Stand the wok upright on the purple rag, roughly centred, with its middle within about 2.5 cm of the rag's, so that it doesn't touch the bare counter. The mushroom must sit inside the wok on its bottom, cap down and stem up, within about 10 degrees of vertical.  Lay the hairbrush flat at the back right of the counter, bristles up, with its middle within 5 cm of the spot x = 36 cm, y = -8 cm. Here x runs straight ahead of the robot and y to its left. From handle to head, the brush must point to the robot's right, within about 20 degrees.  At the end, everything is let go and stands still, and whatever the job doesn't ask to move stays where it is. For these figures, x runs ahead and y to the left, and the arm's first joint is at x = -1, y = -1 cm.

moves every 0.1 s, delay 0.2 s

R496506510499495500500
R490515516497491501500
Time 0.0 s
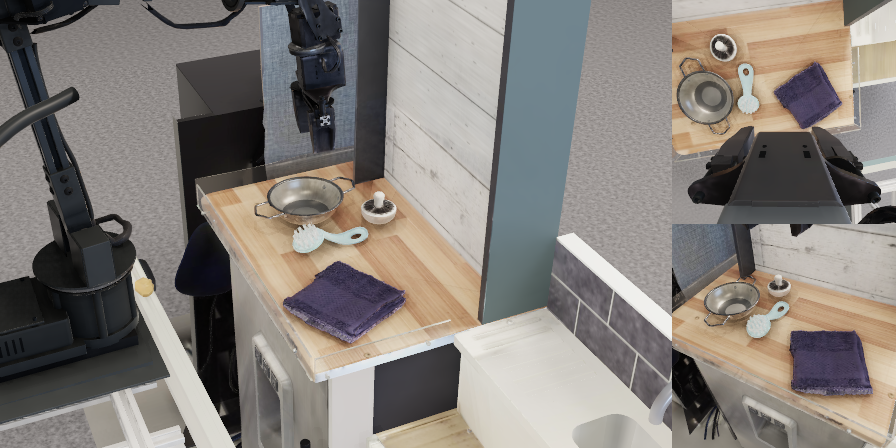C532 R494632504510599493474509596056

R483524532495483501500
R478532542493477501500
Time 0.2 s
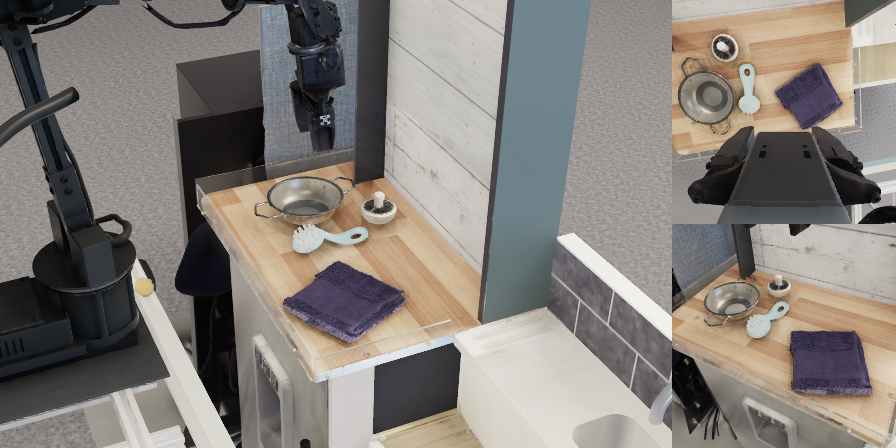C532 R494632506511599494471509595056

R475538546492474501476
R475539544491475500476
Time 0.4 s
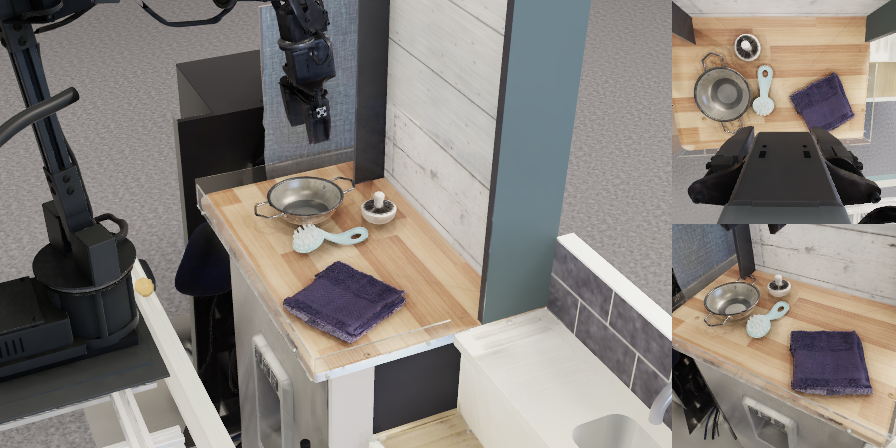C532 R492635514515599495459511590056

R476540543491475499487
R478541543492475499500
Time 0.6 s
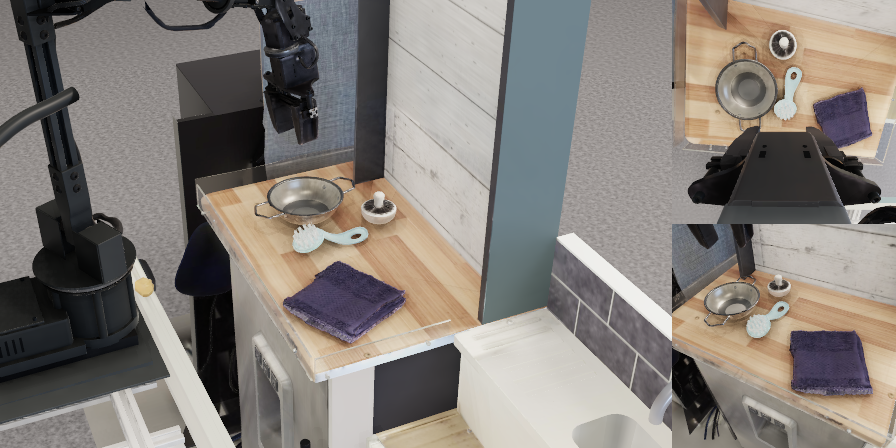C532 R487641524517598494443515581039

R483540533493479499500
R489537525494481498500
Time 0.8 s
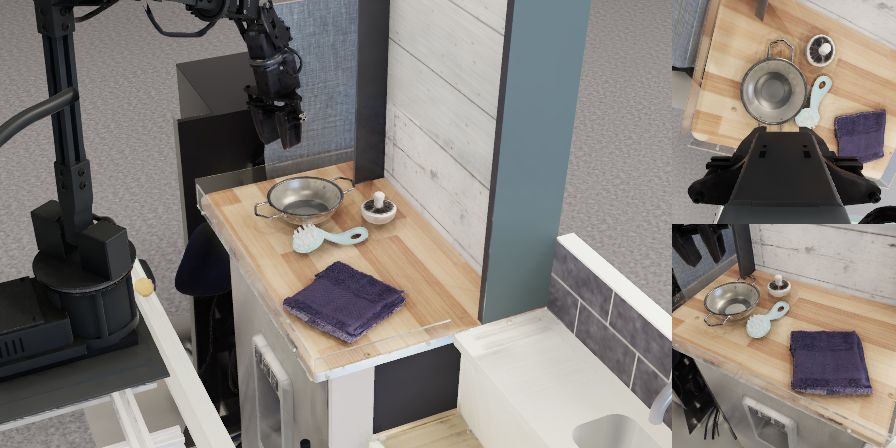C532 R483649533519598491430519569032

R496529509495489499500
R501523499496495500500
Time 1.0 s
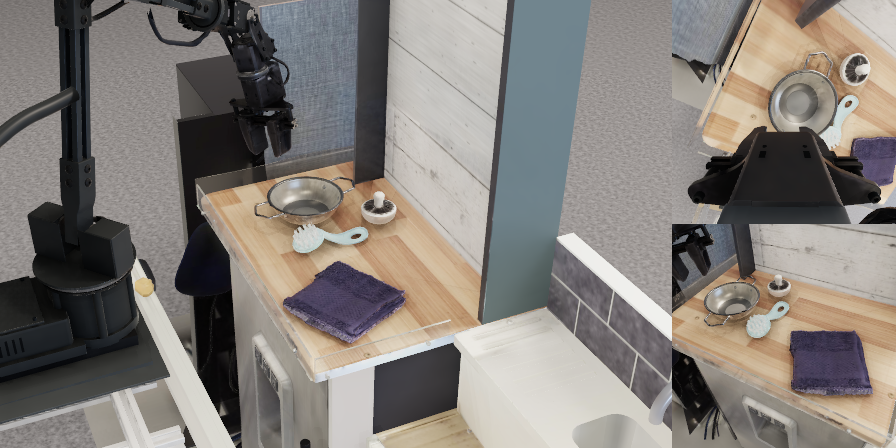C532 R480656540522597492421522557032

R503513495497499500500
R501507494
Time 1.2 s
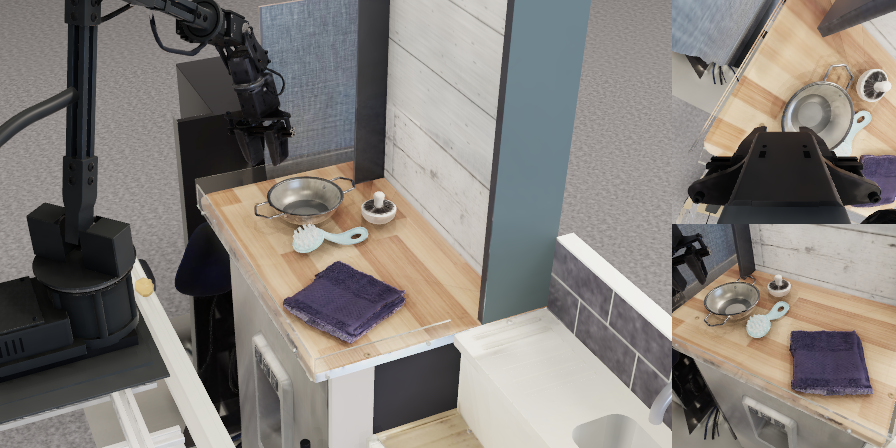C532 R479661543523597492417524551032

R501504494
R501504495
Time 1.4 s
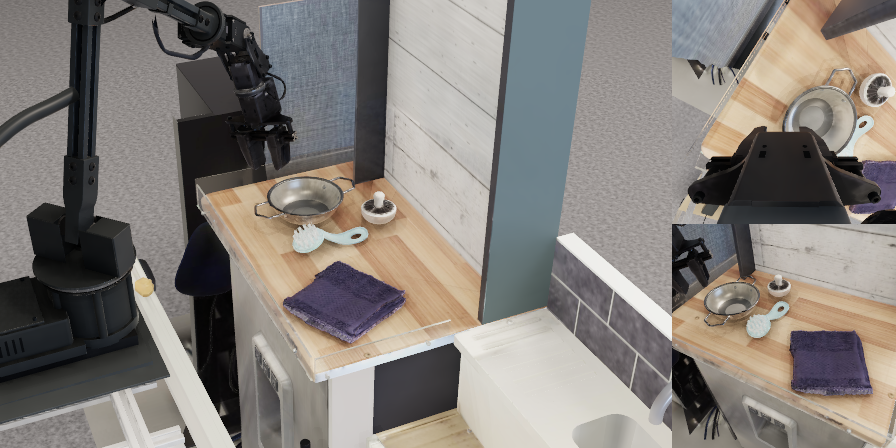C532 R479662544523597492417524550032

R502504495
R502504494
R501503496
R501502497
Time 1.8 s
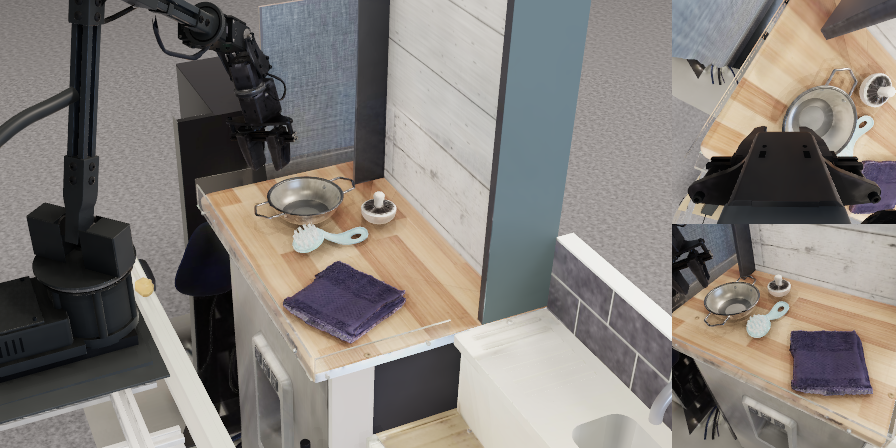C532 R480663543523597492417525550032

R500501498
hold
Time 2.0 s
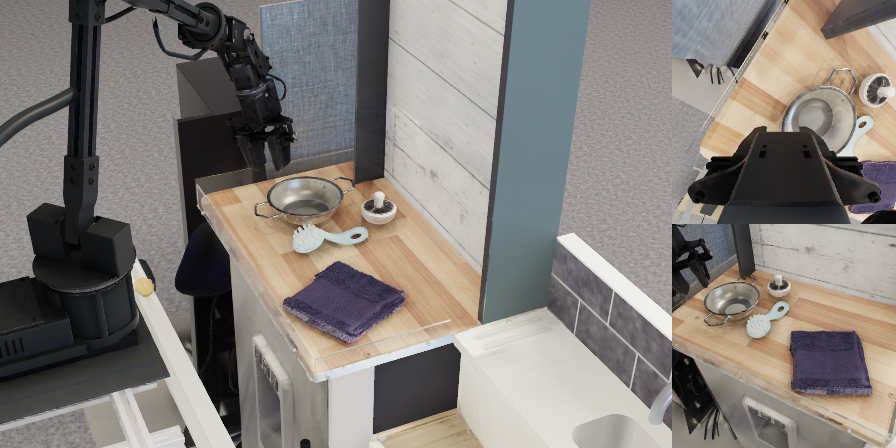C532 R480663543524597491417525549032

hold
R503508498
R505516497
R504519496
R502518496
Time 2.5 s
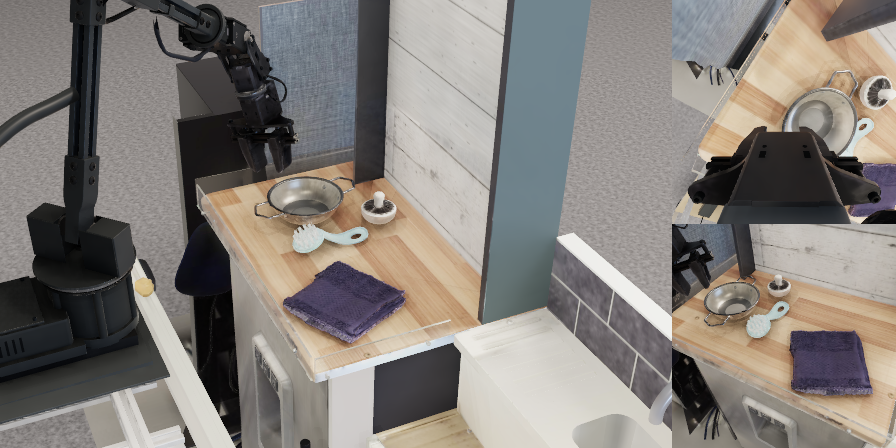C532 R480664544524597492416525549032

R502512497
R502508497
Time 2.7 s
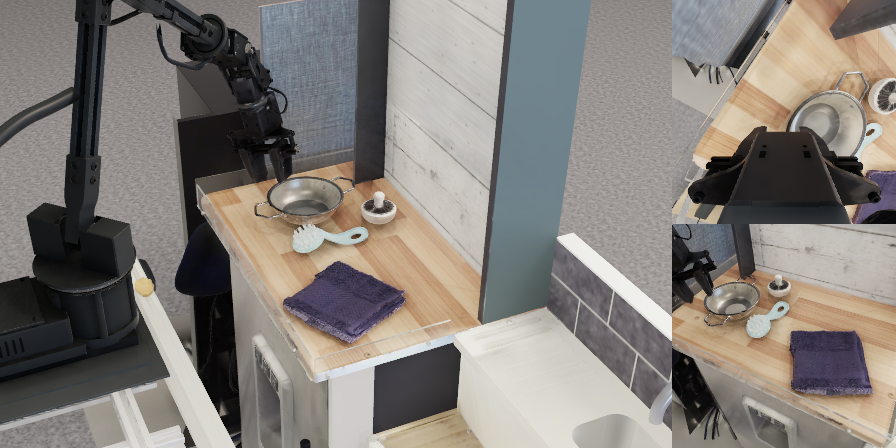C532 R480668544524597492415525547032

R501505498
R501504498
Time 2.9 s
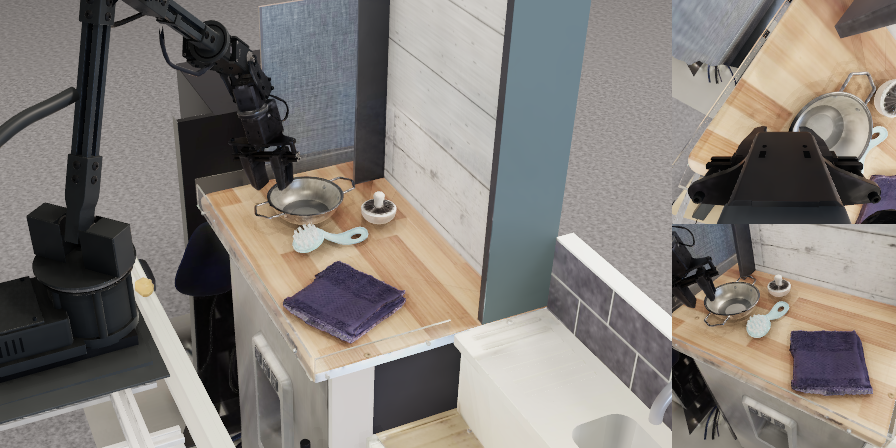C532 R480670543524597491415525547032

R501502498500501500467
R501502498500501500467
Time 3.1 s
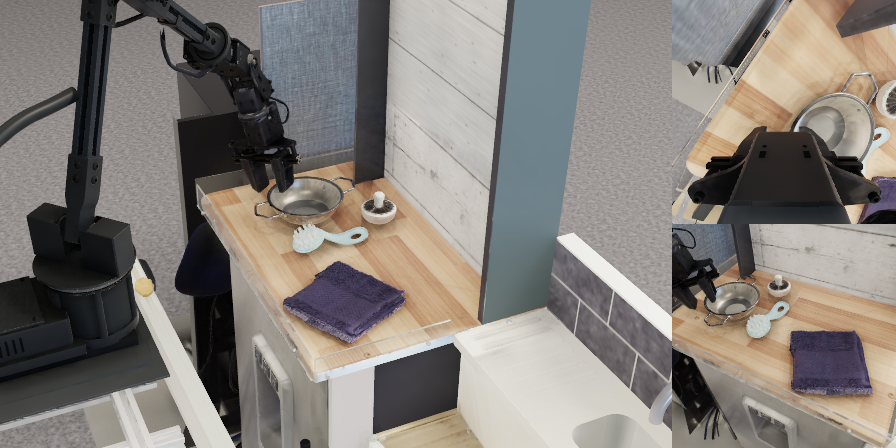C532 R480671543524597491415525547032

R501501498500501500482
R500501498500501500495
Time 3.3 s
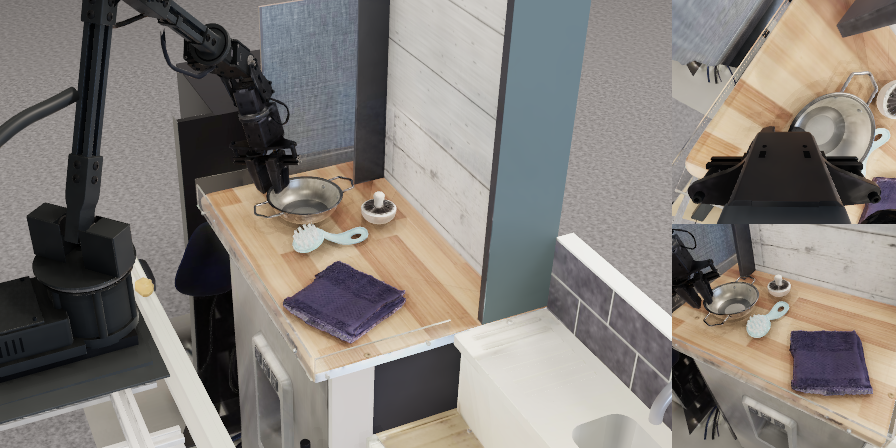C532 R481671543524597491415525547012

R500501498500501500495
R501501498500501500495
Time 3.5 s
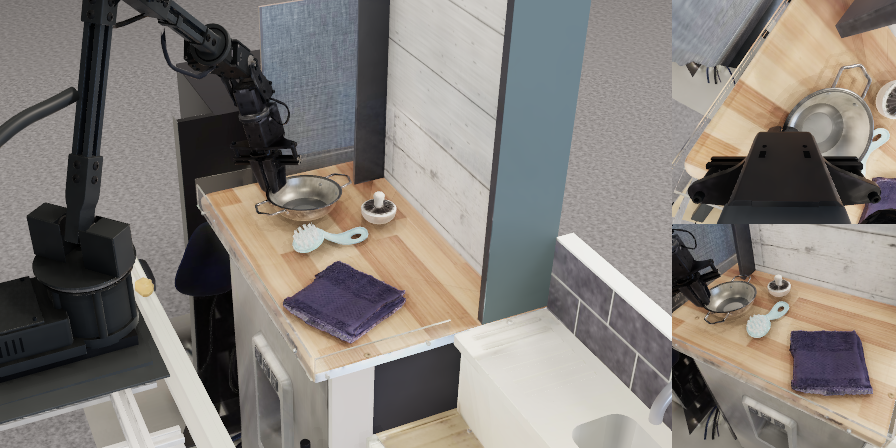C532 R481671543524597491415526547005

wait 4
R500489499
R500477498
R506466487501511500495
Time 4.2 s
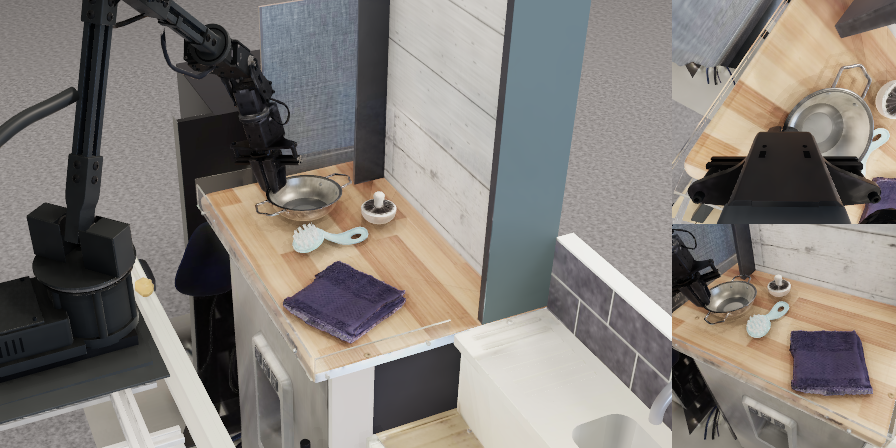C532 R481671543525597492416526547005

R513459476502522500495
R519465466503529499495
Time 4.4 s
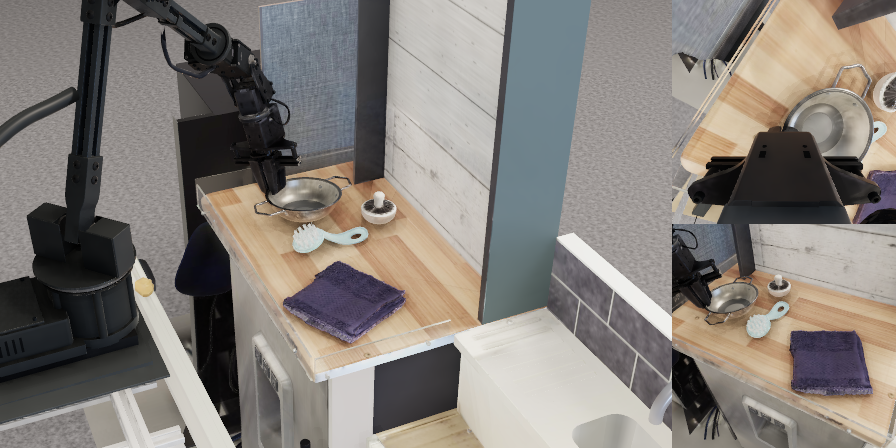C532 R481669541524596487417527548005

R522478458503531499495
R522487454502532500495
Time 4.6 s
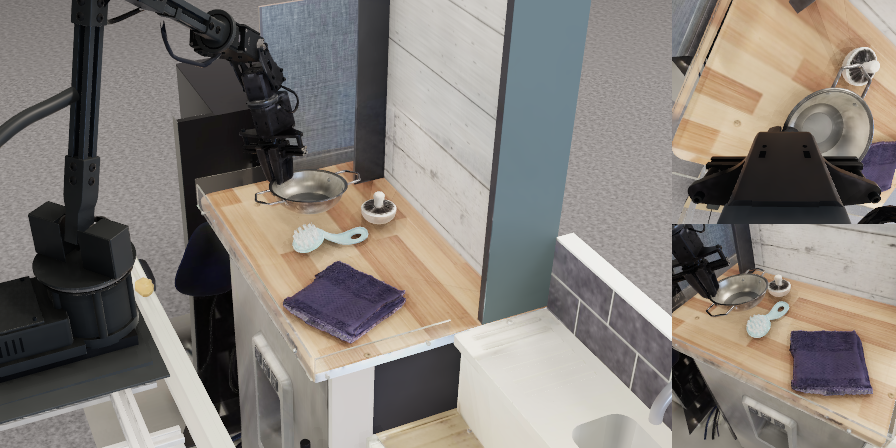C532 R484662535522596484426527561005

R523490453502533499495
R523494453502533499495
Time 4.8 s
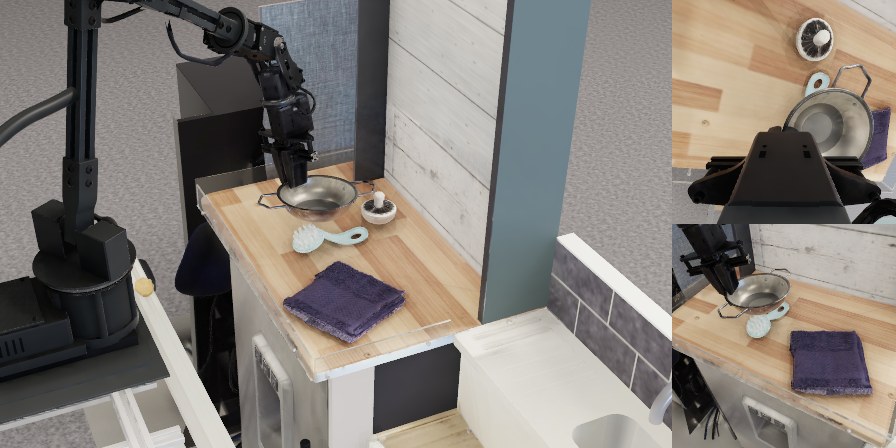C532 R489660525518596480441527576005

R523496452502532500495
R519501460502528500495
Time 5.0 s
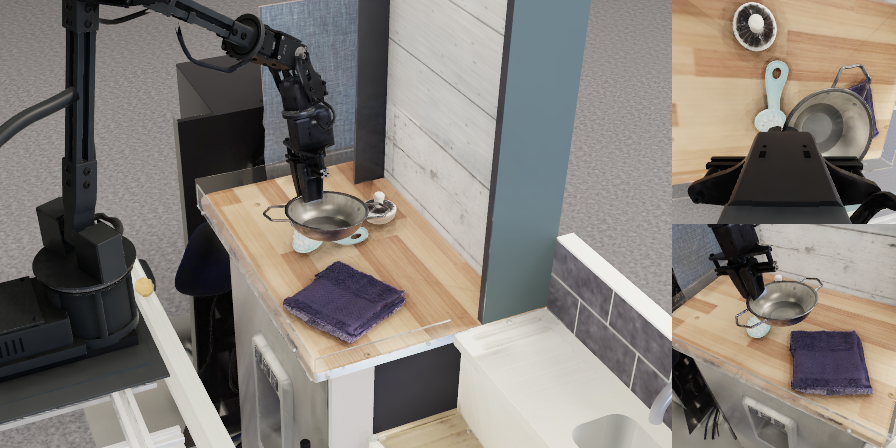C532 R494659515513596476461527588005

R515505468501524499495
R508509484501514500495
